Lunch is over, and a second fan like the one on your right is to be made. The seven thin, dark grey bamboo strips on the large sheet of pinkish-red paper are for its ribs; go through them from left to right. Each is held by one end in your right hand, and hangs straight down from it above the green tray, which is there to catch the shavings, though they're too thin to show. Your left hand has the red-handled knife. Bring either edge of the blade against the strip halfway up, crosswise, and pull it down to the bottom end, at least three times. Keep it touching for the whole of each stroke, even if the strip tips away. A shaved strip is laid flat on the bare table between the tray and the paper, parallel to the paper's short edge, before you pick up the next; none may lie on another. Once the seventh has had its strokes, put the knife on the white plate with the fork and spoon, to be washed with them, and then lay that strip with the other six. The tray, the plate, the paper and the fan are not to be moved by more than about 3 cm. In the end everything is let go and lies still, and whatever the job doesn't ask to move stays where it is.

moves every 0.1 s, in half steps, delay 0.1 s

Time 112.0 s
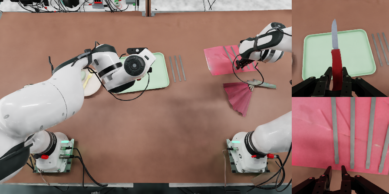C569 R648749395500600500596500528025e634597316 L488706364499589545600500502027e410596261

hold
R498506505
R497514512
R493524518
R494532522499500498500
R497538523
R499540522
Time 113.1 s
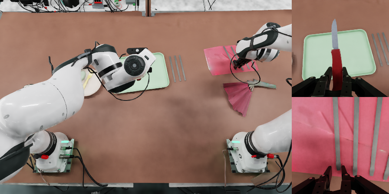C569 R646753397500600499596501529025e633600321 L488706364499589545600500502027e410596261

R503528512
R505526511
R506522513
R507520512
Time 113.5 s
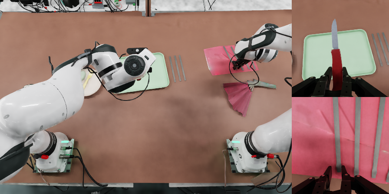C569 R646755397500600498596501529025e633601322 L488706364499589545600500502027e410596261

R507516512
R505516511
R505516511
R505516511
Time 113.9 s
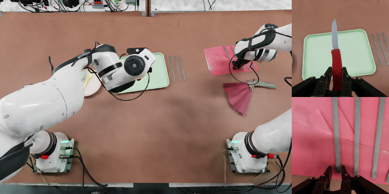C569 R646755398500600498596501529025e633602323 L488706364499589545600500502027e410596261

R504514509
R504512505
R502506504
hold
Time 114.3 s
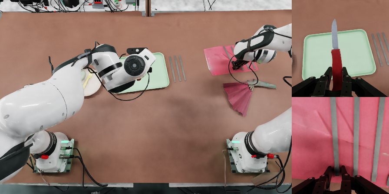C569 R646757399501600500596500528025e633603324 L488706364499589545600500502027e410596261

hold
hold
hold
R499500498502502499475
R499500498502502499475
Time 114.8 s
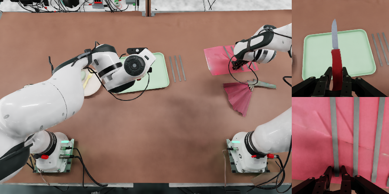C569 R646757399501600500596499528024e633603325 L488706364499589545600500502027e410596261

R499500498499502498476
R500502496499502498488
R499502494499502498488
R499500494499500498488
R498480494
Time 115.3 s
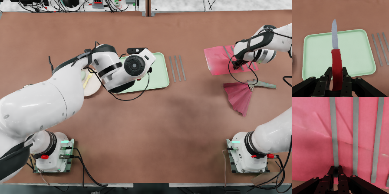C569 R646757399501600500596499528011e633603325 L488706364499589545600500502027e410596261

R496460495
R483420492488510507490
R474380490476518515490
R454352490468526523490
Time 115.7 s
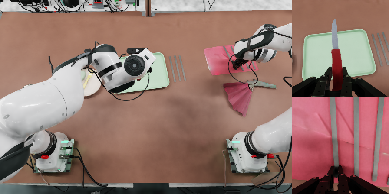C569 R645755399499600497597501525011e633602323 L488706364499589545600500502027e410596261

R440338493465530526490
R422350490464530529490
R412366488464532529490
R400388487463532529490
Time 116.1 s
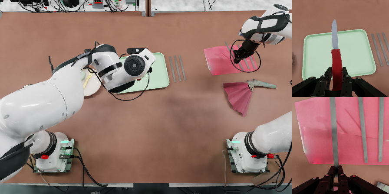C569 R635735397485597481598517509011e633597316 L488706364499589545600500502027e410596261

R390400489463532529490
R395416489465528526490
R403428492467526525490
R415440496470522522490
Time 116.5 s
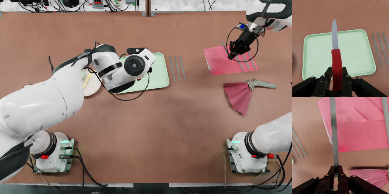C569 R619721395468589468595531489011e633596315 L488706364499589545600500502027e410596261

R418448497472522521490
R417452499471522519490
R419452498471520519490
R416452497472520521490
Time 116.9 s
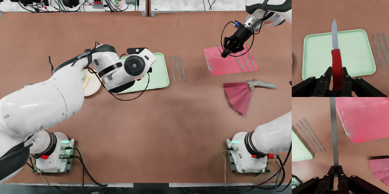C569 R606714393455581462589537473011e632597317 L488706364499589545600500502027e410596261

R414452498472520521490
R416454497472520521490
R413456496472520521490
R411456497472520521490
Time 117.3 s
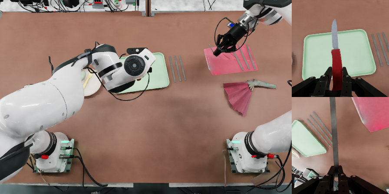C569 R593709392443570458581541459011e632599319 L488706364499589545600500502027e410596261

R415458496472520521490
R413458496472520521490
R411458495472520521490
R414460494472518521490
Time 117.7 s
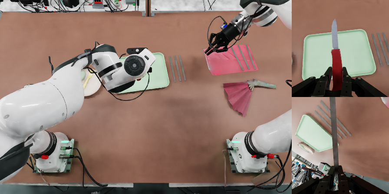C569 R579705391431558457571543445011e631600321 L488706364499589545600500502027e410596261

R412462493472518521490
R410462489470520522490
R412464488472520521490
R410466485472520521490
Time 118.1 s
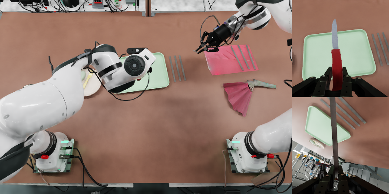C569 R565701391421545458560541432011e629602323 L488706364499589545600500502027e410596261

R408468483472520521490
R410470485473518518490
R409472487473520518490
R407474488473520518490
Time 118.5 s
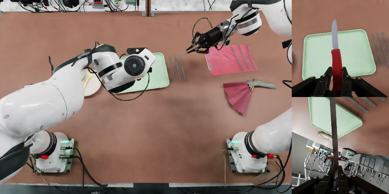C569 R551698390413530461548537421011e628603324 L488706364499589545600500502027e410596261

R411478491475520517490
R408480490475522517490
R406480491475522517490
R411482491475522517490
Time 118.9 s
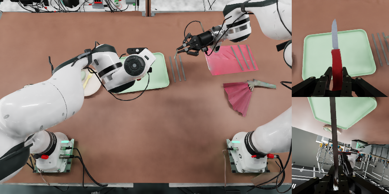C569 R537695388407517468536530411011e625604324 L488706364499589545600500502027e410596261

R408482490475520517490
R408482490475520517490
R409484492475520517490
R409484492475520517490
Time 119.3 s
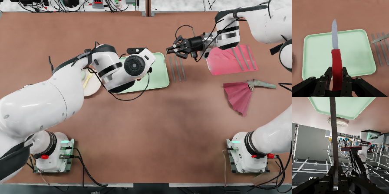C569 R523694387403504477523520405011e622605325 L488706364499589545600500502027e410596261

R414486492475520517490
R423488494479518516490
R437488495483514512490
R449488498487512510490
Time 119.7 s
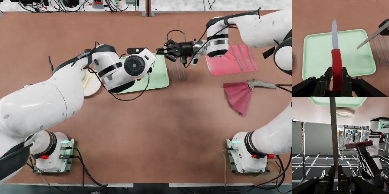C569 R510693386401493487512510401011e618607327 L488706364499589545600500502027e410596261

R459488501489510509490
R466486502491510508490
R470488500492508508490
R474490500496506506490
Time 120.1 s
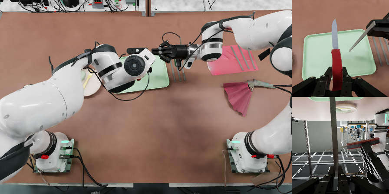C569 R504693386401488493506503400011e616608328 L488706364499589545600500502027e410596261

R476490500495506504490
R476490500497506503490
R476488500498506505490
R478488499498504505490
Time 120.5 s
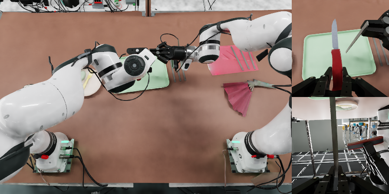C569 R501693385401486496504500400011e615609328 L488706364499589545600500502027e410596261

R484488498
R489490500
R493490503
R494488502
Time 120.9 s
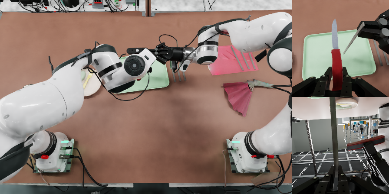C569 R499693385401485498503498400011e615609328 L488706364499589545600500502027e410596261

R494488502
R494486502
R494488502
R494488502
R496490502
R498494501
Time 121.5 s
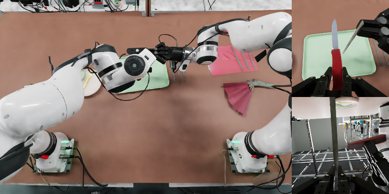C569 R499692385401484498502498400011e615609328 L488706364499589545600500502027e410596261

hold
hold
hold
hold
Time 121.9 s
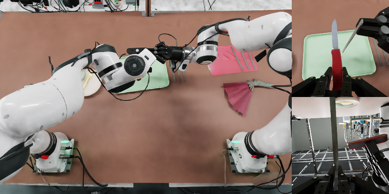C569 R498691385401484498502499400011e615609328 L488706364499589545600500502027e410596262

L523512497
L544522492
L555532496
L554538505
L539548516506498504490
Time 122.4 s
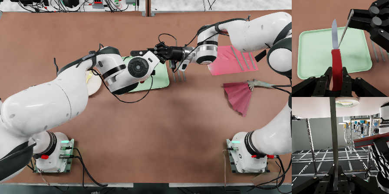C569 R498691385401484498502500400011e615609328 L493709361501590543600498501027e412597263

L528558520507498506490
L516566521509498505490
L513572520508500503490
L512574519507500501490
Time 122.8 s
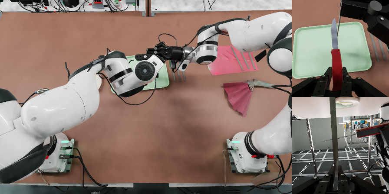C569 R498692385401484498502500400012e615609328 L496716361499590543600500502027e419601263

L511574519507500501490
L510574518506500499490
L509574520506500499490
L510576518506502499490
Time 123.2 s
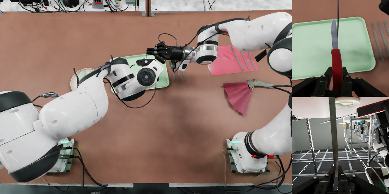C569 R498691386401484498502500400011e615609328 L497726361499590543600500502027e424606263

L508576518505502502490
L510578518
L511578519
L509576520506500499490
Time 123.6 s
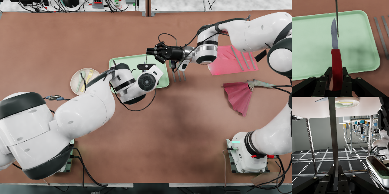C569 R498691385401484498502500400011e615609328 L498736361499590543600500502027e429611265

L507574521506500499490
L478556520
L453540516
L445482515
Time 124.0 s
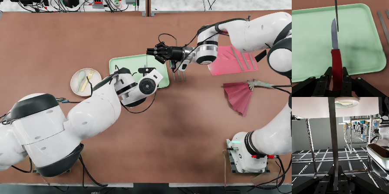C569 R498691385401484498502500400011e615609328 L497745362499590544600500502027e434615265

L447434508
L462382503
L474348491
L485338480
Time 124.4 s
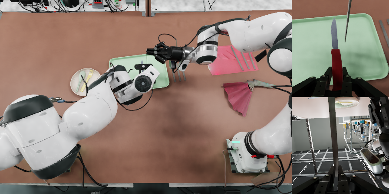C569 R498691385401484498502500400011e615609328 L494736366499588548600499503027e431612264

L492338477494502502490
L502376480494502502490
L513408485
L518462492
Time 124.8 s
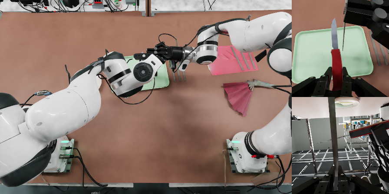C569 R498691385401484498502500400011e615609328 L495713364500589546600499502027e419602261

L520502500
L517534504
L520554506
L517564514
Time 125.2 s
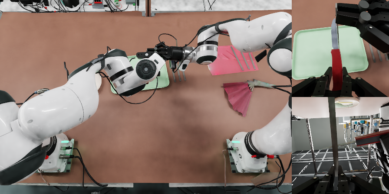C569 R498691385401484498502500400011e615609328 L498712361500590543600499501027e418601262

L520570520507498501490
L518574521507498501490
L518576521506498499490
L519576518506498499490
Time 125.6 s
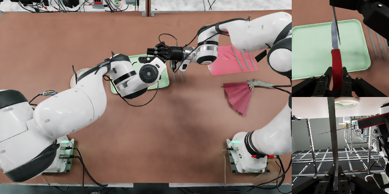C569 R499691385401484498502500400011e615609328 L500721361499590543600500501027e423605264

L520576520506498499490
L519576518507498501490
L520576520507498501490
L520578520506498499490
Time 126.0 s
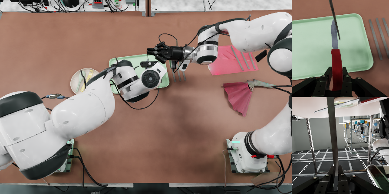C569 R499691385401484498502500400011e615609328 L501731361499590543600500501027e429610265

L520578520506498499490
L517576519506498499490
L515574520506498499490
L486556517506498499490
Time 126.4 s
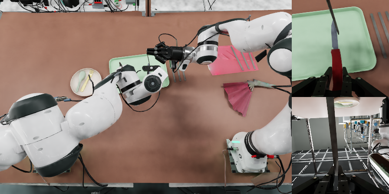C569 R499691385401484498502500400011e615609328 L503740361499590543600501500027e434615266

L459540516506496498490
L445486515506496498490
L439436509
L447384503
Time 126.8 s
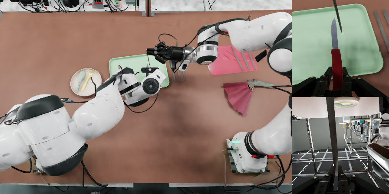C569 R498691385401484498502500400011e615609328 L500744363499589545600501501027e435617265

L457350491
L464340478
L472342475494500501490
L484378479494500501490
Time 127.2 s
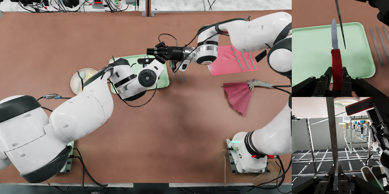C569 R498691385401484498502500400011e615609328 L498723366499588548600500502027e426608262

L496412482
L509466490
L518504496
L522534501
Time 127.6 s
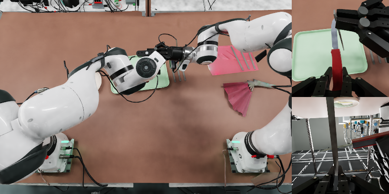C569 R498691385401484498502500400011e615609328 L499710363501590544600498501027e418601263

L526552504
L525564513506496504490
L527570517507496501490
L528574520507496501490
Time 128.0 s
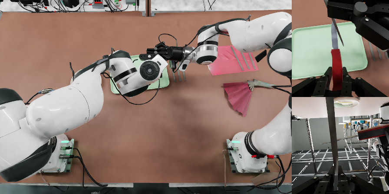C569 R498691385401484498502500400011e615609328 L501715361500591542600500500027e421603264

L528576520509496500490
L528576520508496499490
L528576520508498499490
L528576518506498499490
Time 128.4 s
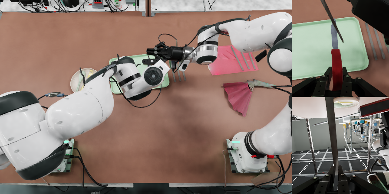C569 R498691385401484498502500400011e615609328 L504725361499590543600501500027e427608264

L528576518506496499490
L530574520506496499490
L530576520506496499490
L528574518506496498490
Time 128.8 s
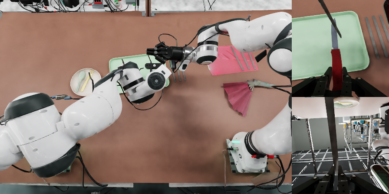C569 R498691385401484498502500400011e615609328 L507735361499590543600501500027e433614265

L523574518506496498490
L493558518506496498490
L461542517506496498490
L437490516506496498490
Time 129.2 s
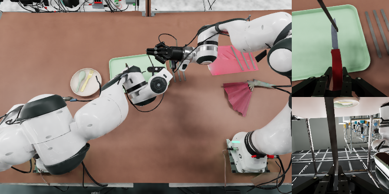C569 R498691385401484498502500400011e615609328 L509743362499590544600501500027e437619266

L421444513504496498490
L414400507
L413372494
L414364483
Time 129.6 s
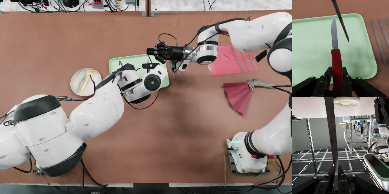C569 R498691385401484498502500400011e615609328 L502736367499588547600500502027e433615265

L417366475494500501490
L423372473494500501490
L430376474494500501490
L448418475494500501490
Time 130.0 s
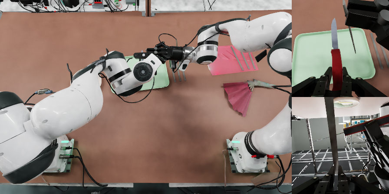C569 R498691385401484498502500400011e615609328 L493714367499588548600500502027e420603262

L464462477494500501490
L479496481
L484508487
L486506493
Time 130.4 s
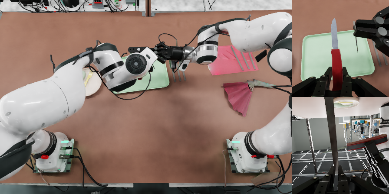C569 R498691385401484498502500400011e615609328 L489706365500589545600500501027e410596263

L491502493
L494500496
L497498497
hold
